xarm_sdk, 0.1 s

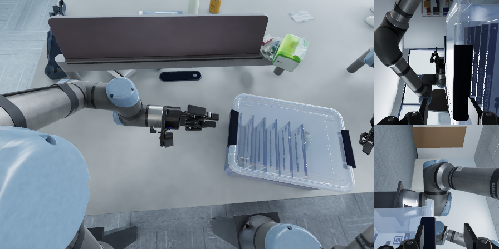R 246 -670 193, -71 70 0, 0 0 100, 52. L 372 -164 194, -13 -99 0, 0 0 -100, 52. Camera 107 -30 757, 41 -7 -91, -7 -100 4
right.set_servo_cartesian([246.5, -670.0, 192.8, 90.0, 0.2, -134.5])
right.set_gripper_position(500)
left.set_servo_cartesian([372.3, -164.3, 193.6, -90.2, 0.0, 172.4])
left.set_gripper_position(507)

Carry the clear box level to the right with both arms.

finish()
